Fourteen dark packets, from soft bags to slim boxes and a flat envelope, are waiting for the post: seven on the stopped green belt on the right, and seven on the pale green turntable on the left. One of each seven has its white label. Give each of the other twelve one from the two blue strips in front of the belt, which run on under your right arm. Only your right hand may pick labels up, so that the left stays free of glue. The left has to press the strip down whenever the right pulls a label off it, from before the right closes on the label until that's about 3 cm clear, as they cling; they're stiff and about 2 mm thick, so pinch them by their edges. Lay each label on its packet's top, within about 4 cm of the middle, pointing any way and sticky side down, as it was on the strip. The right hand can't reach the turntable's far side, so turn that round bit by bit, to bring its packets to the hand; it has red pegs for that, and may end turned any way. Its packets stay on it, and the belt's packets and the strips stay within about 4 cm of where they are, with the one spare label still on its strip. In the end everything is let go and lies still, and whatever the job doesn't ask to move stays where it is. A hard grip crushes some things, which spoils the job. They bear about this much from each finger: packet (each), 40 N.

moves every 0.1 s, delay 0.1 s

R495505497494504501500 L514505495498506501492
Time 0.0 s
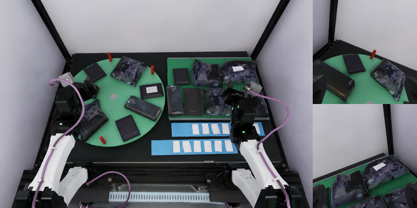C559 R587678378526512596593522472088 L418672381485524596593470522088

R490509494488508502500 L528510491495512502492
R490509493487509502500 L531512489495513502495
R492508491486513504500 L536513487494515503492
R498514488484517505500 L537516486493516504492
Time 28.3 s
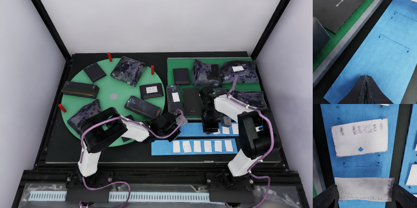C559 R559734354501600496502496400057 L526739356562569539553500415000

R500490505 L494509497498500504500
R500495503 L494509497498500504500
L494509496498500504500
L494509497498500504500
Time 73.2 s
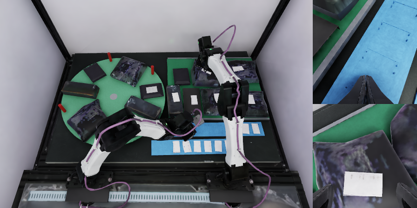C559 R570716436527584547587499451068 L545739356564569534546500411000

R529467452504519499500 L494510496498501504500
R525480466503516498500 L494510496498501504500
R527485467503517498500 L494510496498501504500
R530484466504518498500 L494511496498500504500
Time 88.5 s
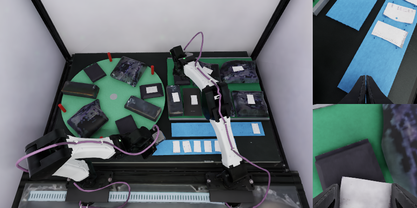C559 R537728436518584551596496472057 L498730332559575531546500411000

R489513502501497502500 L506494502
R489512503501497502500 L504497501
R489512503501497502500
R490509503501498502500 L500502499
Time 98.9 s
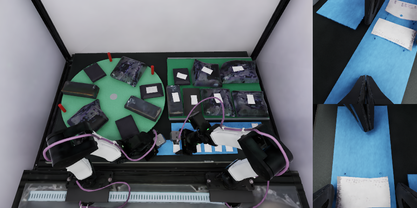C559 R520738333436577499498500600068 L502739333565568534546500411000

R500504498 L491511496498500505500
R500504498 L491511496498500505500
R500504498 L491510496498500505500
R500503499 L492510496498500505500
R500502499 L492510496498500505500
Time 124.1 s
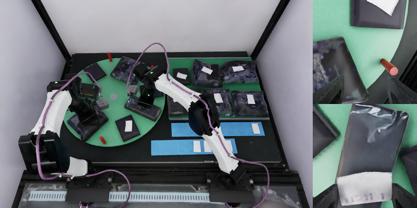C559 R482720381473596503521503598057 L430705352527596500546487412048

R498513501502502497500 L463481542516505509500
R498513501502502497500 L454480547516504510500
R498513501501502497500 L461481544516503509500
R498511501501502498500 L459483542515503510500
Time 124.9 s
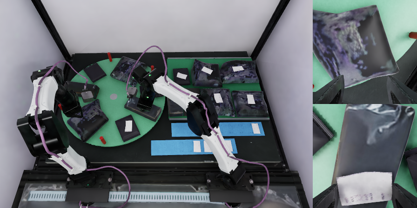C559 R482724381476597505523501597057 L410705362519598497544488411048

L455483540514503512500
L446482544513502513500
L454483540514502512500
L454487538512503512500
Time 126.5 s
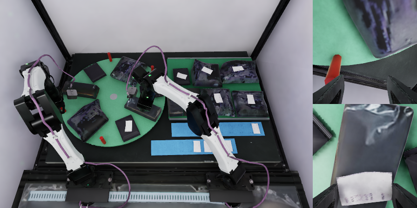C559 R482724381476597505523501597057 L384715371506599484541483410048

L473492535516500510500
L475490533516500510500
L477489532516500509500
L478486533516500509500
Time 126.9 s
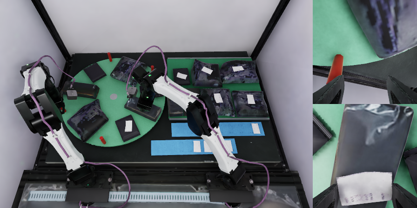C559 R482724381476597505523501597057 L383717372505598483541483410048

L479485532516500509500
L479485532516500509500
L479484532516500509500
L481486530515500509500
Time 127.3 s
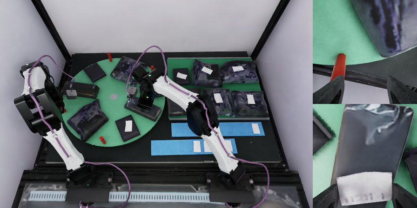C559 R482724381476597505523501597057 L382717373503599485541485410048

L485490523512500507500
L490493516509500505500
L494494511507500503500
L496494507505500502500
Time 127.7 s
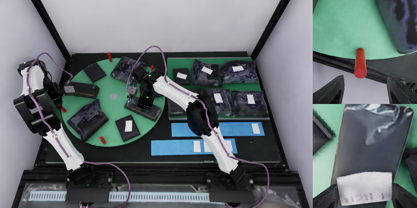C559 R482724381476597505523501597057 L378715379499600494541495409048

L499494503503500501500
L500494501
L501495499
L501497499
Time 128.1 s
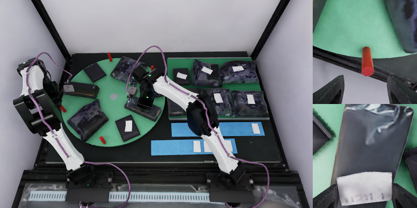C559 R482724381476597505523501597057 L377715380497600497541499409048

L501499499
hold
L501501499
L501501499
L501501499
L501502498
L501502498
L501502498
L501502498
L501502498
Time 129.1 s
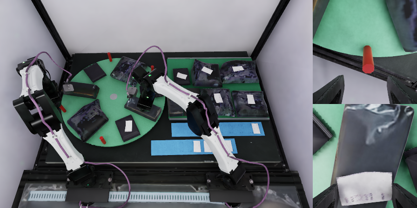C559 R482724381476597505523501597057 L377713380497600498541500409048

L501502499
hold
R500499500500500500518
R500499500500500500518
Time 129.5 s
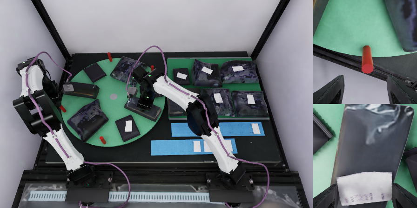C559 R482724381476597505523501597058 L377713380497600498541499409048

R500499500500500500514
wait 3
R499484501502500502500 L499509499
R499469501503500503500 L498516498
R498455502505500505500 L498523497
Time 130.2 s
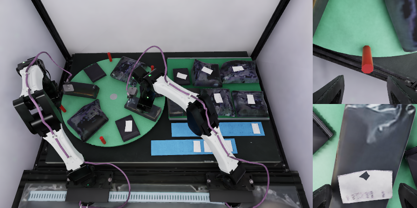C559 R482724380476597504523501597073 L377714380497600498541499409048

R497455503505500506500 L497520498
R507452497505499506495 L496519501
R518454489504499505495 L495518504
R522459487503498504500 L496519503
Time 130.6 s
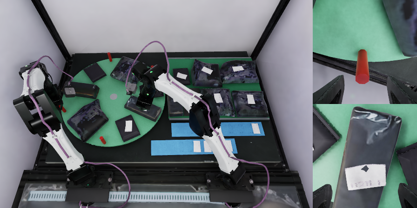C559 R482715380473596507523500597071 L378719379498600496541497409048

R529468482503497503500 L496516502501500501486
R533478483503497503500 L496514502501500501486
R541489482502497502500 L497512502501500501491
R528490493503498503500 L497511501
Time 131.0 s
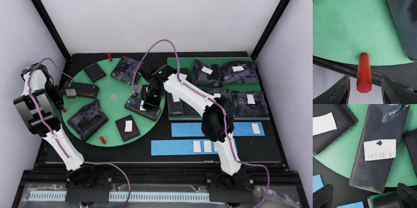C559 R491707371473596505520501598070 L377722379497600497541499409035

R524488496505497505500 L498509501500500500477
R524490494505496505500 L498508501500500500477
R528494489504496504500 L498508500500500500485
R532492488504496504500 L498508500500500500495
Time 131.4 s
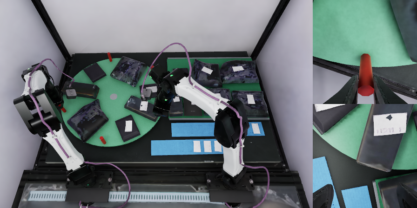C559 R501706365473596503518502598070 L377722379497600498541499409016

R532490489505496505500 L499508500500500500495
R534493487504495505500 L499507499499500499495
R535494485504495505500 L501507493499498499505
R535495485504495504500 L503508488499495499500
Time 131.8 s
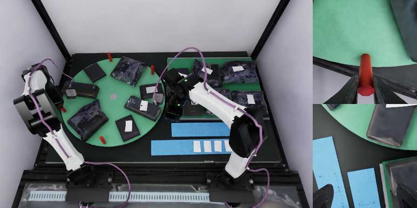C559 R511705360471596503515502599070 L377722379497600498541500409016

R536496483503495504500 L505508483500493498500
R524496490503495503500 L504508485499493498500
R525497489502495503500 L508508478499490497500
R528499485501495502500 L512508471499487497500
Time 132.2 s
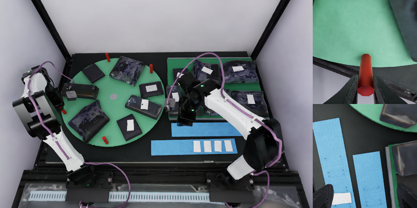C559 R523703353468595504512500599070 L378722376497600499544501410016

R537502478500495502500 L517508462500483496500
R532500482500496501500 L515508467499485496500
R528498483500495502500 L519508467499485495500
R525500483499495501500 L522508465499486495500
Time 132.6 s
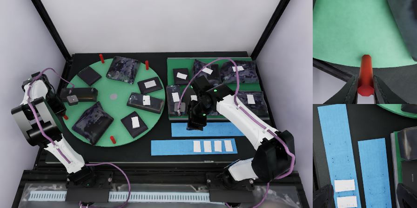C559 R533703348467594504509499600070 L383722368498600502554502416016

R530504480498495501500 L528508459499486495500
R524503483498496500500 L524508465498489495500
R525505481499495501500 L527507466497490495500
R528509479498494501500 L531507466497490495500
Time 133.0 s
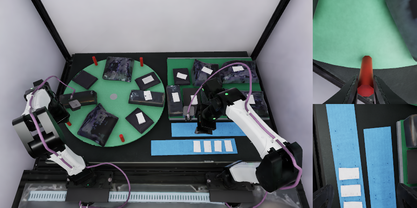C559 R540703344466594503507499600070 L388722360500600505564504423017

R535513475498494501500 L538507461498489494500
R528510480498495501500 L533507466497492495500
R520516482498493501500 L536507467496493495500
R515524485498493502500 L540507468495494495500
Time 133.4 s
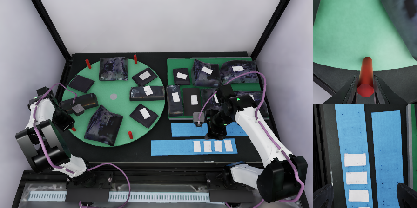C559 R551705338466594502505499600070 L396722352502599510573505432017

R517533484497494502500 L547507465496493495500
R513526491499495502500 L540507469495496495500
R508527497502495502500 L544506471495497494500
R504532502503495502500 L547506473495498493500
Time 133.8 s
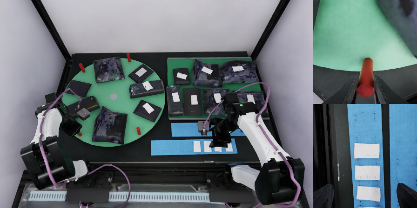C559 R556713333466594496502505600070 L404722346501599512579507439018

R504542501503496502500 L555506471496498493500
R504533503503497502500 L548506475496500492500
R502526507503498502500 L550506478497499492490
R500520510503499502500 L551506482497498491490
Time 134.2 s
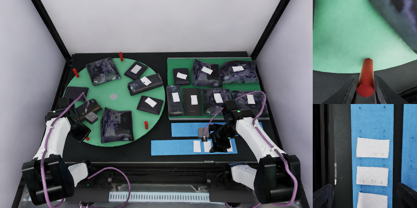C559 R557724330465594495497505600070 L414723341500599514582508444018

R499522508 L558506482498497492504
R499518504 L549506485498500492500
R500516504 L549506489498500493490
R500514504 L547505492498496493490
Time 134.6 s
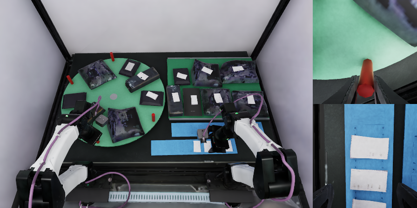C559 R557729332465594496496502600070 L428723337503599515585505447018

R500516503 L552505494499495495504
R500513501 L542504496499497495500
R500511502 L541504499499497497500
R500510502 L540504502498494498500
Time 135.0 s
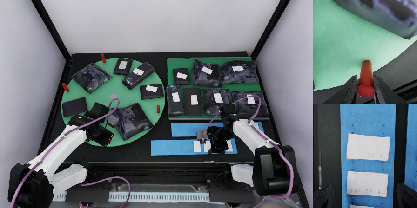C559 R557733332465594497496502600070 L441723336507598517586503449017

R500511501 L547504504498494499500
R500510500 L539503504498495498500
R500508500 L538503508498495498500
R500507500 L538503510498494499500
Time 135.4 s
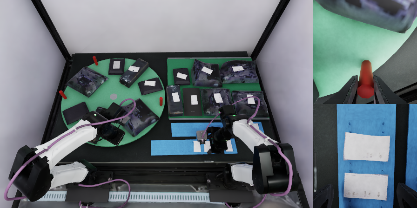C559 R557735332465594497496501600069 L452723337506598516587502451017

R500507499 L544504512498494500500
R500507499 L539502512500496499500
R500506499 L540502516502498498500
R500505499 L541504518502499498500
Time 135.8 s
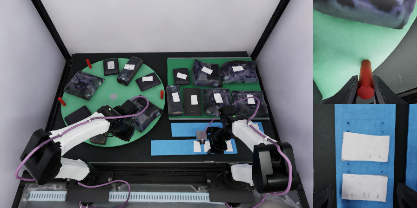C559 R557735333465594498496501600069 L462723340505599513590501457017

R500504498 L546504523503499498500
R500504498 L541503521503501498500
R500503498 L540503524505501497500
R500502499 L540503527506501498500
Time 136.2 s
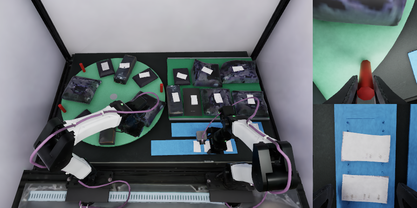C559 R557736333464593497496502600069 L473723345505599513593500462017

L544502532506501498500
L540502530507501498500
L535502529507502497500
L529502527507502497500
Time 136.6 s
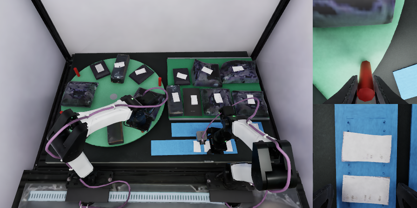C559 R557737332464593497496502600069 L481724352505599514594500465017

L528502528507502498500
L527502527507502498500
L524502526507502498500
L521501523507502498500
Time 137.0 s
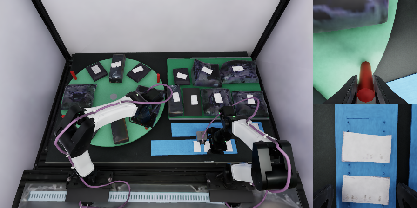C559 R557737332464593497496502600069 L486724356505599515594500466017

L520502521507502498500
L519501520507502498500
L519501520507502498500
L519501521507502498500
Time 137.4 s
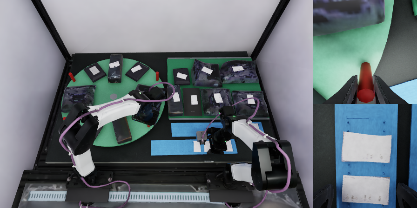C559 R557737332464593497496502600069 L488724359506599516594500466017

L518501519507502498500
L516501517506502498500
L514501514506502498500
L513501513506502498500
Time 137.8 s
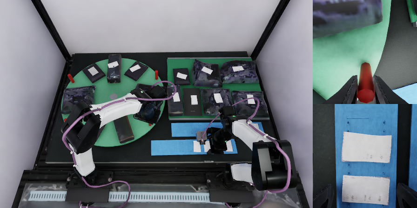C559 R557737332464593497496502600069 L490724360506598517594500466017

L513501512506502498500
L513502512505502498500
L511501512505502499500
L509501510504502499500
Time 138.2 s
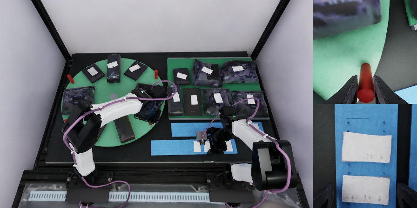C559 R557737332464593497496502600069 L491724362506598519594500466017

L506501506503502499500
L505502504
L504502503
L504502503
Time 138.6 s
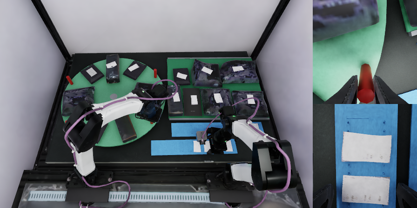C559 R557737332464593497496502600069 L492724363507598520594500466017

L503502502
L502502501
L501502500
hold
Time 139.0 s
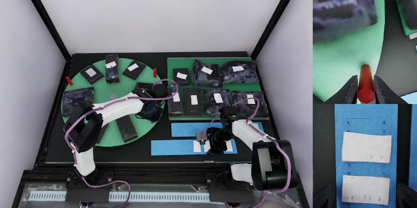C559 R557737332464593497496502600069 L493724364508597522594500465017

L501502499
L500502498
L500502498
L500502498
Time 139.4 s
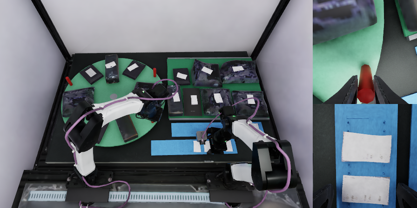C559 R557737332464593497496502600069 L493724364508597522594500465017

L499502497
L499502497
L499502497499500501523
L499502497499500501523
L499500496499499501518
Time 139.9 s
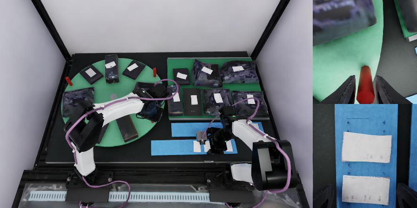C559 R557737332464593497496502600069 L493725365508597522593501464030

L498494496
L498492496
L497492497
L497492497
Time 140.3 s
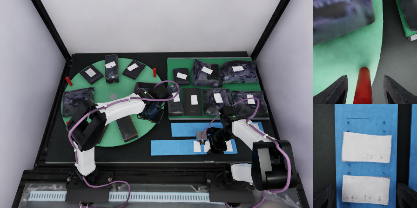C559 R557737332464593497496502600069 L494726364507597522593501463040

L497477497
L499462498
L501451499501500499500
L504457502
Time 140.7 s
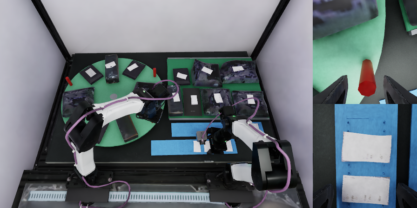C559 R557737332464593497496502600069 L492721363506598521593502464040

L509464491504505497500
L512471480505510498500
L515475478506512498500
L519481475508515496489
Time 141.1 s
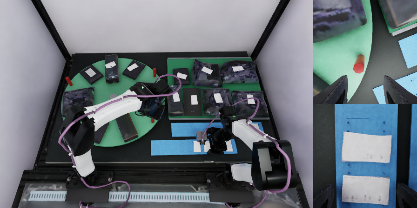C559 R557737332464593497496502600069 L496710361511596525592500460040

L520488475510518495489
L522497474512521494483
L528498474513523491490
L532498477514523489485
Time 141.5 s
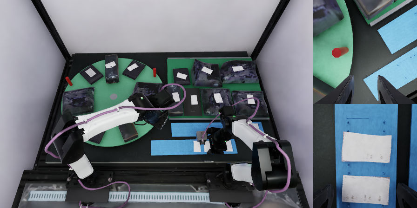C559 R557737332464593497496502600069 L500707350519594529583501444023

L534499480514523487491
R502502500500500500495 L535504481514524485490
R504504500500501500495 L535509482514524484500
R504505500 L535517483513524483491
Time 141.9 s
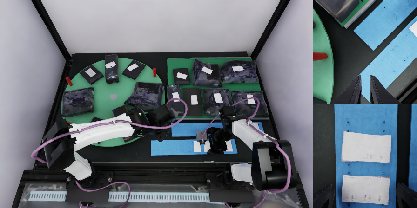C559 R557737333464593497497502600067 L506709341533589533569501427007

R502505499 L537522484511524482500
R500503500 L534514490509519483500
R500503500 L532516493508517483500
R500503501 L532519494507517483500
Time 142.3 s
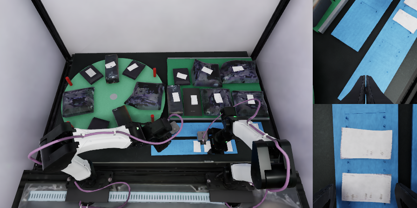C559 R558738332464593497498502600065 L510719335546583531554502416000

R500504500 L529531491506518484500
R500503500 L525526493505515488500
R500503500 L523524496504511489500
R500503500 L522516500504507489500
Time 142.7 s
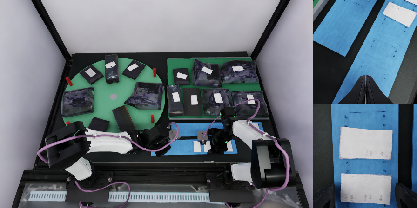C559 R558738332464593497498502600065 L513729333555578529544501410000

R500503500 L519518501503505491500
R500504500 L514522499502505494500
R500504500 L513518499501504494500
R500504500 L512514499501504494500
